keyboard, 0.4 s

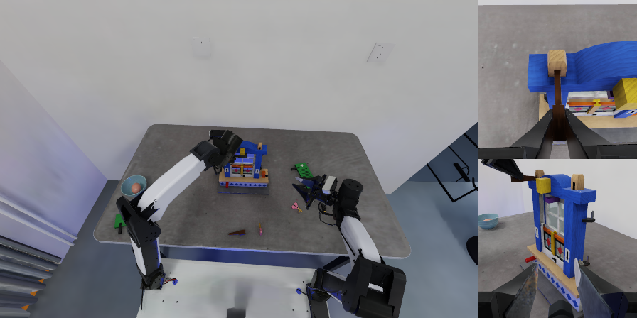R 233 647 419, -80 14 59, 59 3 80, 32. L -48 596 515, 2 72 70, 100 0 -3, 10. Camera 890, 1 77 64, 100 -1 0

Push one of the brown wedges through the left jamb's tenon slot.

L> d1 w16 i1 x10
